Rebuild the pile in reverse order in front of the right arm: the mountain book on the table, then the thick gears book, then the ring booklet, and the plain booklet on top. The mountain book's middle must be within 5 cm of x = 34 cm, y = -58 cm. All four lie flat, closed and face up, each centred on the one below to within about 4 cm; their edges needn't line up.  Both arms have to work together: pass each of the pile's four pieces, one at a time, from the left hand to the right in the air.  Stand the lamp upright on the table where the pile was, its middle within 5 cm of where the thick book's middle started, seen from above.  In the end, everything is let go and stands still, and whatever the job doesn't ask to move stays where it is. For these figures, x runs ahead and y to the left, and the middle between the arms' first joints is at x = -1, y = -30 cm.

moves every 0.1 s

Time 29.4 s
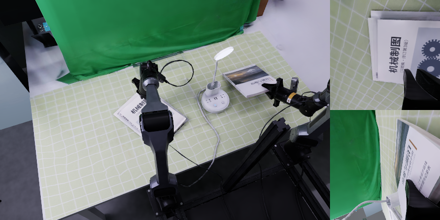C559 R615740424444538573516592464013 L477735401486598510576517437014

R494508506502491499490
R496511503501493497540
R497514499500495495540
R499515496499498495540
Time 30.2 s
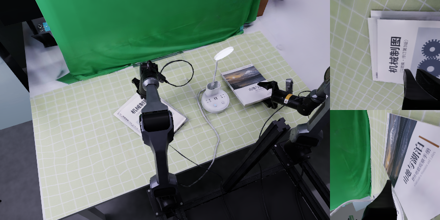C559 R614748424441545567527589463076 L477735401486598510576517437014

R503514497498502495500
R509510491498502496500
R513504486498502497500
R515501484
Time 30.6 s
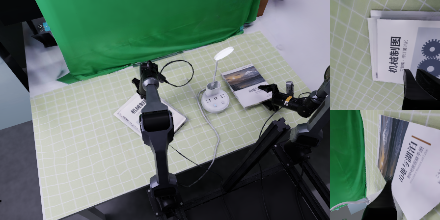C559 R616752421443550566530587461076 L477735401486599510576517437014

R510500488
R508499489
R508499489499501499500
R508499490
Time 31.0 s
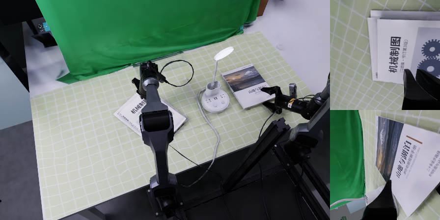C559 R619752418443550565531586460076 L477735401486599510576517437014

R507499490499502499500
R507499491499502499500
R507499491
R507499491498502499500
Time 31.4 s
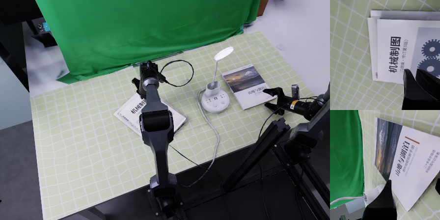C559 R621752416444551565532586461076 L477735401486599510576517437014

R504500493
R503501495
R502501496
R502501496
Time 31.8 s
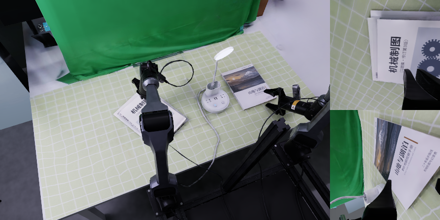C559 R621751416444552565533586460076 L477735401486599510576517437014

R501501496
R501502496
R502501496
R502501497
R502501497
R501502497
R501502496
R501502496
R501502497
R497487498501504497490 L490502508
R493473499503506494490 L480504516
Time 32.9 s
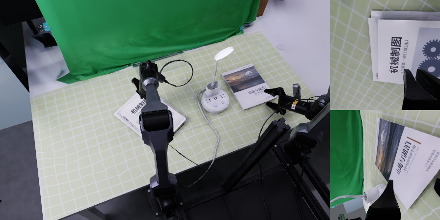C559 R621750416445552565534586462071 L476735401486599510576517437014

R491464499503508494495 L472505523501501500500
R496477498500509497500 L479503517
R488483498501507502500 L480505515
R477483498503504504500 L479507517
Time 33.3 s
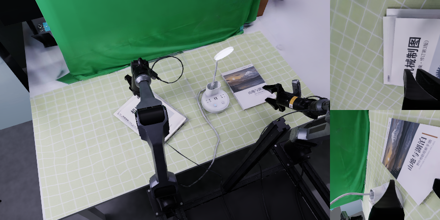C559 R615740415449551569538585465066 L467738408486598511576518437014

R469480498505503507500 L476509521501501500500
R479486498503505506500 L481507515
R479489494501503507500 L482511513
R475490490500501507500 L482515514500501499500
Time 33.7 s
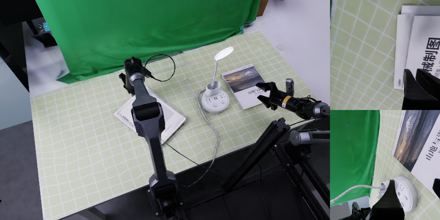C559 R605734414446544571532589469066 L460742413487598512576518437014

R469489487501498508500 L481519517
R479492490500500507500 L487514513
R480492488499500507500 L491515508499501499500
R476491484499498507500 L494516506498501499500
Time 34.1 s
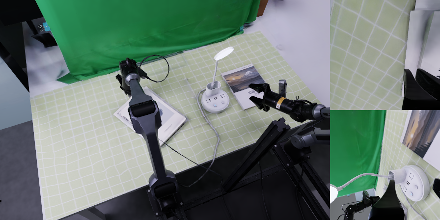C559 R594731409439539568527592471066 L456749416488599510575516436014

R470490481499496508500 L496519505498502499500
R480492487499498506500 L497515504
R480488487499499507500 L498511503499501499500
R476484484499498507500 L499508503
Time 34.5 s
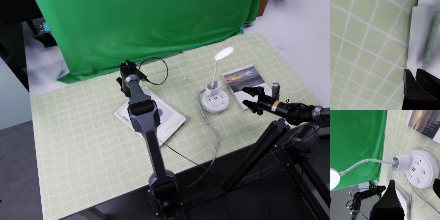C559 R585728403432536564524593472066 L456754416490599507575512435014

R471481481499497509500 L499508504499500500500
R480486487499499507500 L499505504
R481484485498499507500 L498506503
R479482482498498507500 L498506502
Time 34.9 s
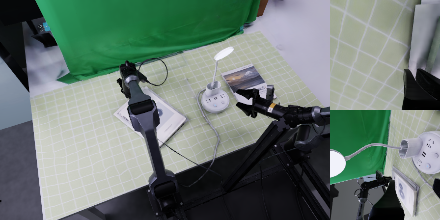C559 R576724396427532560519594472066 L456757417490599506575511434014

R475480479498498507500 L498507502
R483483486498500506500 L498506502
R483482485497500506500 L502505498499500499500
R481481481496500505500 L507503495498500497500
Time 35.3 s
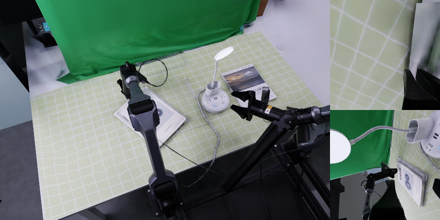C559 R568718389422528556513595471066 L456759416491599505575510434014

R478479477496500505500 L510503492497500496500
R485485484496501504500 L509501493497500497500
R485486484495502503500 L512500489497500497500
R482484481494501502500 L519502483496500496500
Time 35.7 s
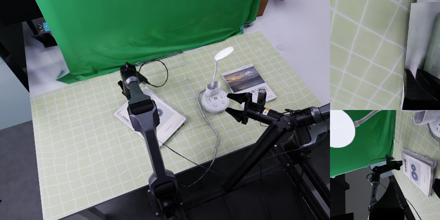C559 R562712383420526554509594468066 L457759415493600504575508435014

R479480477494501502500 L525503478495500495500
R485486483495501501500 L523504481495500495500
R484487483494501500500 L527504480495501496500
R481486482493501500500 L531504478496501497500
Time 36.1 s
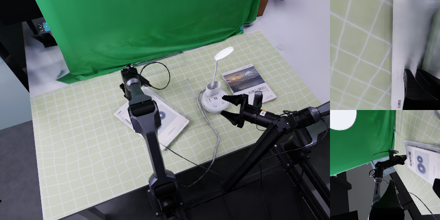C559 R554704375419527552507593463066 L461759410495600503576506435013

R476482478493501500500 L535504475496501497500
R483488483494501499500 L531505479496501497500
R492496492496501499500 L534504476496500498500
R499502498 L539504472496500498500
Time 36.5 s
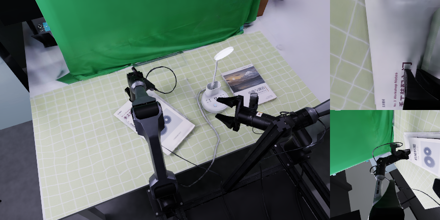C559 R548700370419529551507591459066 L468758404496600503576505435013

R501503500 L535504474496500498500
R501502500 L536504472496500498500
R501502500 L537503470497500499500
R501502500 L532503474497500499500
